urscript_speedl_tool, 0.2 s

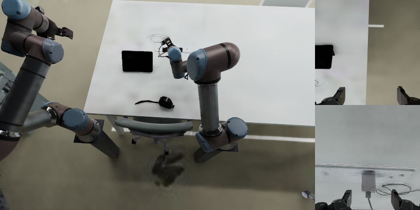R 106 1004 955, 1 64 77, -100 1 1, 70. L -489 669 714, 1 87 49, -100 -1 3, 87. Camera 1092, 0 90 43, 100 0 0

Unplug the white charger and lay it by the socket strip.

speedl(in_tool([-0.002, -0.003, 0.050, 0.00, 0.00, 0.00]), a=5) # right
rq_move(52) # right
speedl(in_tool([0.000, 0.000, 0.000, 0.00, 0.00, 0.00]), a=5) # left
rq_move(0) # left
